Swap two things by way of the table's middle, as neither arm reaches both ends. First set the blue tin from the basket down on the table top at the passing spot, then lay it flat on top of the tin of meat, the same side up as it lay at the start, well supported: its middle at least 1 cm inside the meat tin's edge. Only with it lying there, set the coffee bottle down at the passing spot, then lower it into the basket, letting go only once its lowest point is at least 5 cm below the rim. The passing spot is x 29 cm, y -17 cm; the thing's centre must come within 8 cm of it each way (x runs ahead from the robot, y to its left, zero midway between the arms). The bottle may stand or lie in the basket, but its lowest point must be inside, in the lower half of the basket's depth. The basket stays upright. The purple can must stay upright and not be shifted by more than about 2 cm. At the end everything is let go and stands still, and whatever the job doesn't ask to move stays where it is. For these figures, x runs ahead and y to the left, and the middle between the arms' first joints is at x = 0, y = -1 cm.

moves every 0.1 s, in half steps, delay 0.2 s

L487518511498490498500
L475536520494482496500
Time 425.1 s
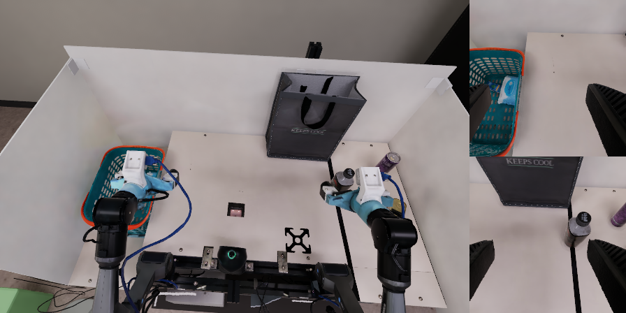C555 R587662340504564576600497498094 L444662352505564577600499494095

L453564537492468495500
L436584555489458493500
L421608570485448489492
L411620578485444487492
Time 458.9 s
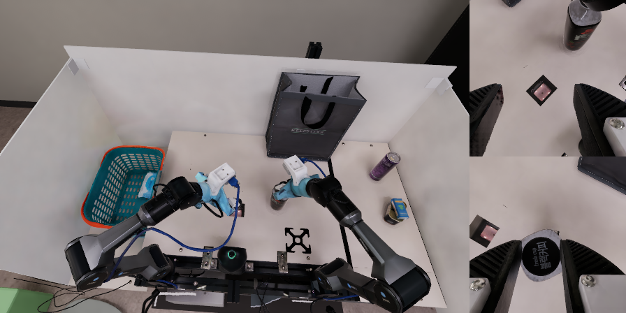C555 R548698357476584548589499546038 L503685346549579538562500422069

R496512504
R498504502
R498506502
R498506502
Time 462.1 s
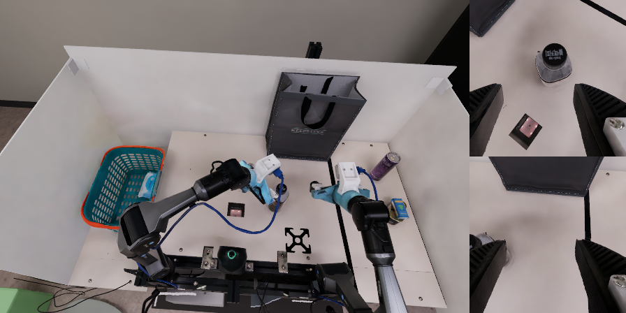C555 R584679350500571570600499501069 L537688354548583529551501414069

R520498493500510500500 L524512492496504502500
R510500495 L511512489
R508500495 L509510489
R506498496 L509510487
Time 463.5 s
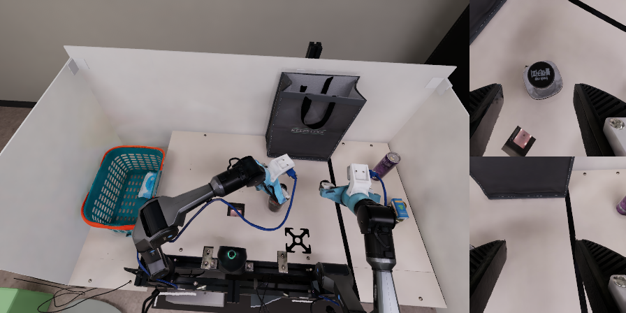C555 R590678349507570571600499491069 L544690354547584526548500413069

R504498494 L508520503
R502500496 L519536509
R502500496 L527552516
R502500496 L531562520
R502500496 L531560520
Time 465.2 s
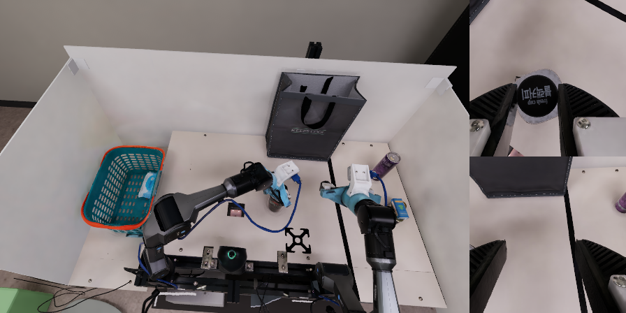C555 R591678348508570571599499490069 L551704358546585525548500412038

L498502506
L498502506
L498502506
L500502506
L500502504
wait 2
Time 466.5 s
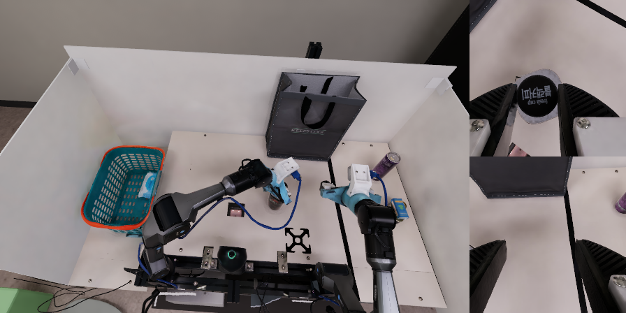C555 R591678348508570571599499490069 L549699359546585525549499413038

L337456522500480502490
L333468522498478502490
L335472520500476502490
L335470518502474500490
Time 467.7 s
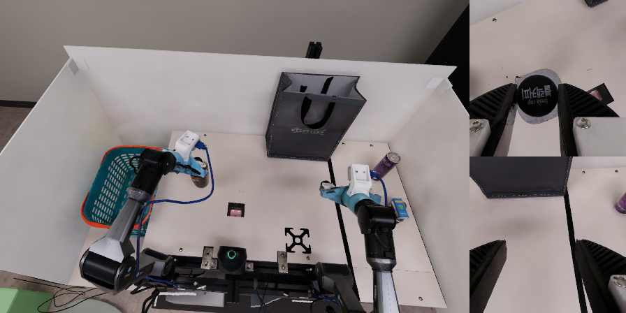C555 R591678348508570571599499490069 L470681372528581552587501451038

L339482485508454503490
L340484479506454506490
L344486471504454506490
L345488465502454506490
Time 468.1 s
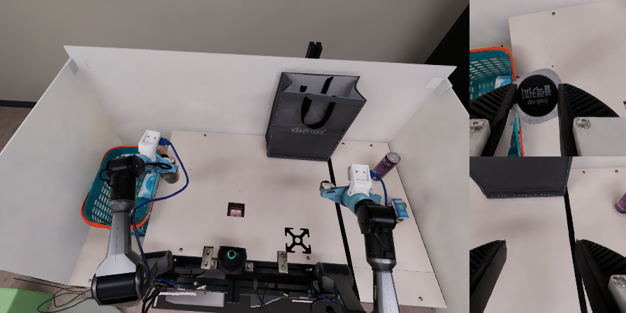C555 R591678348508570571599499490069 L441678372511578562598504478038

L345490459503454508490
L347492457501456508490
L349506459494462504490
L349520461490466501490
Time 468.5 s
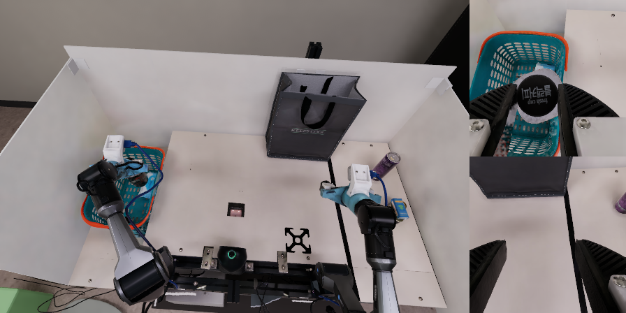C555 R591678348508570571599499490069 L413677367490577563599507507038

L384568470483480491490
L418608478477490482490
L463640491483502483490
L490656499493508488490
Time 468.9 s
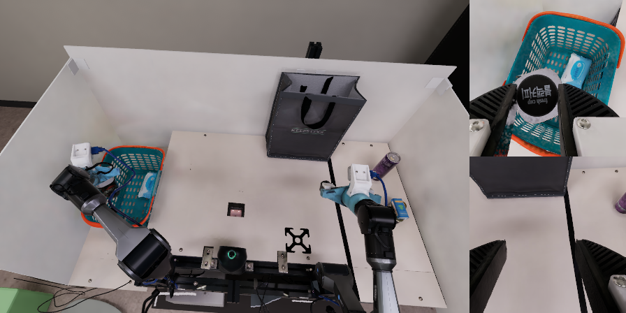C555 R591678348508570571599499490069 L389684360479581555596507526038

L502662504500510494490
L503658508504510496490
L500646506504508498490
L500634506506508500490
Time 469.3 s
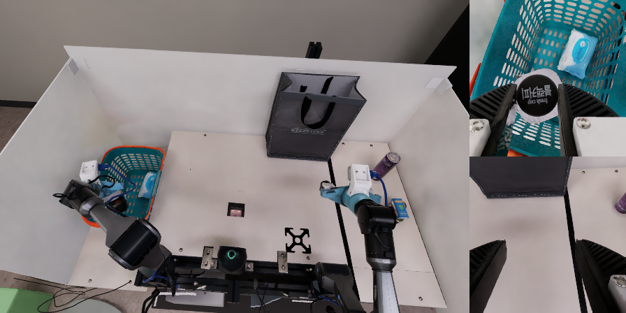C555 R591678348508570571599499490069 L388715359489586550598500521038

L498602506504506500490
L496578504
L496554504
L498546504
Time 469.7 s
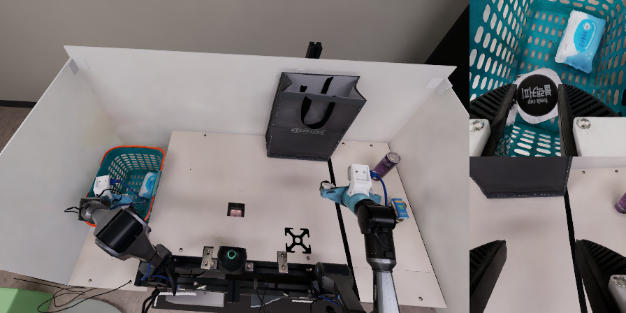C555 R591678348508570571599499490069 L389733359492585552598498518038

L500528504
L502512504
L506506502
L508506499
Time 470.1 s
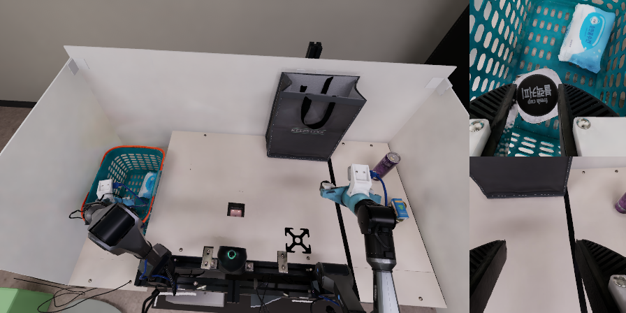C555 R591678348508570571599499490069 L388739360491584553598499518038

L508506499
L508506499
L508506499
L506506500
L508506497
L508506497
L508506499
L508506499
L508506499
L508506499500504498534
L508506499500504498534
L508506499500502498528
L506504500500502496508
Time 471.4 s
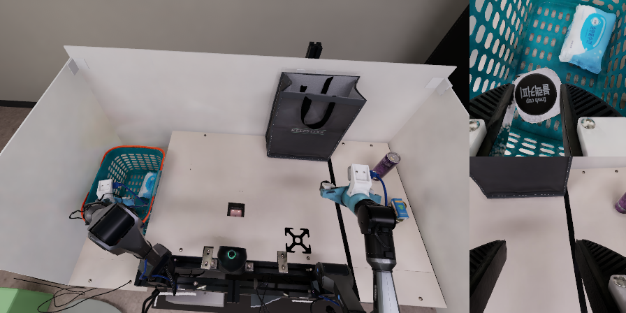C555 R591678348508570571599499490069 L388739360490584553598500518052

L506504500
L506504502
L504502502
L508482493
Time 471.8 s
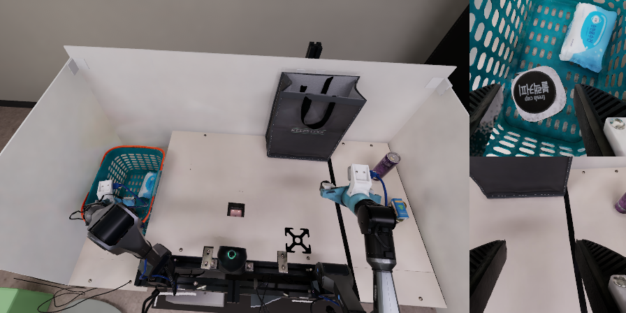C555 R591678348508570571599499490069 L388740359490584553598500518070

L509462485
L519424479
L529396478500506498500
L537380481500510498500
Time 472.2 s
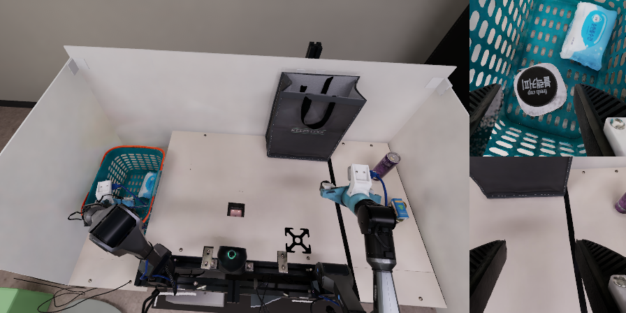C555 R591678348508570571599499490069 L388737358490585552598500519070

L543376485498512498500
L541398487498510496500
L537418489498508496500
L527454490498506496500
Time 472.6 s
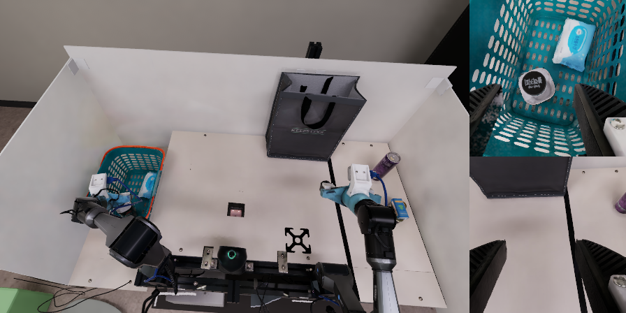C555 R591678348508570571599499490069 L392718356492584554599500515070

L516476493
L510490495
L508492497
L506492498
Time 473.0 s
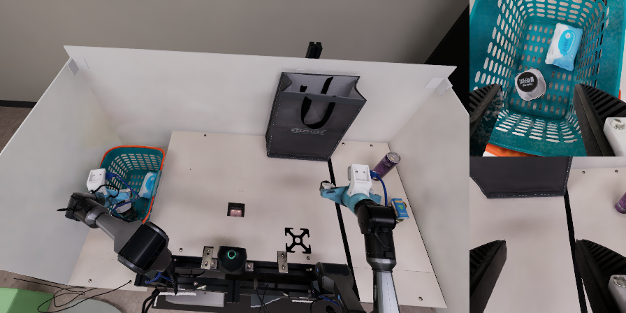C555 R591678348508570571599499490069 L395711355494584554599499513070

L506492498
L506492498
L506492498
L506492498
L506492496
L504492498
L504494498
L504494498
L504496498
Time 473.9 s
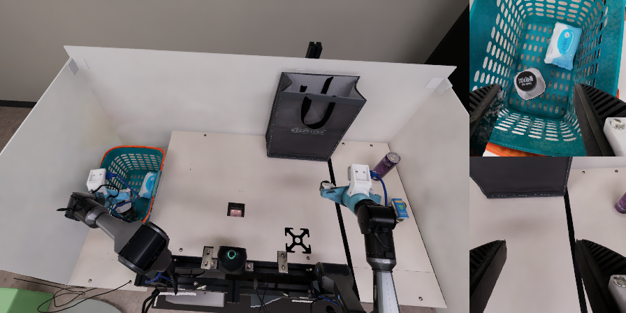C555 R591678348508570571599499490069 L395711354495584554599499512070

L504494498
L504496498
L504496500
L504494498
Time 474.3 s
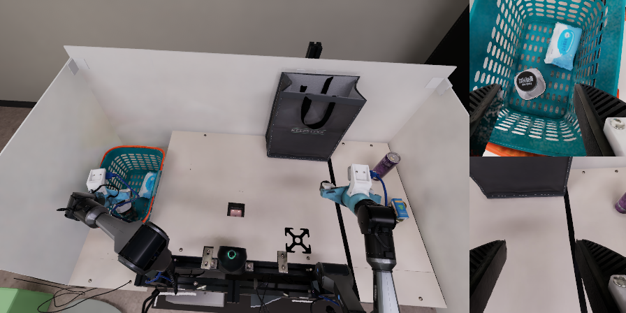C555 R591678348508570571599499490069 L395711354495584554599499512070

L504494498
L504496498
L504496500
L504496498
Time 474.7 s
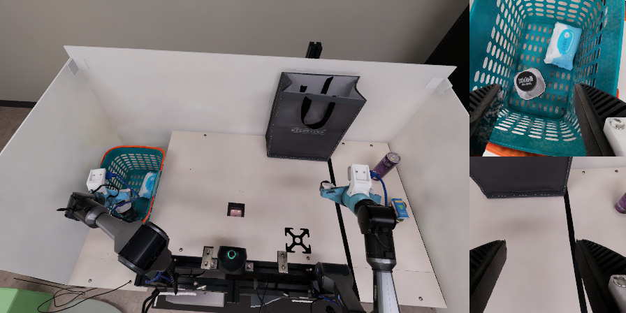C555 R591678348508570571599499490069 L395711354495584554599498512070

L504494498
L504496498
L504496500
L504496500
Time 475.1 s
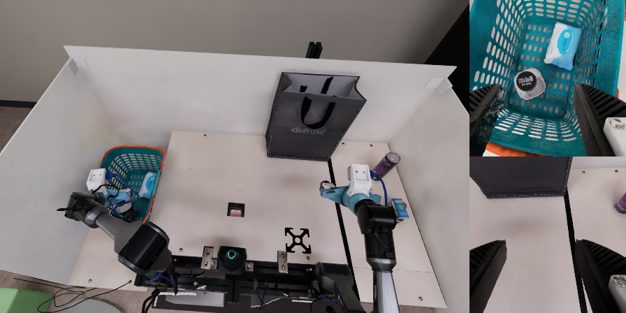C555 R591678348508570571599499490069 L395711354495584554599498512070

L504496498
L502496498
L502496498
L504496498
L504496498
done
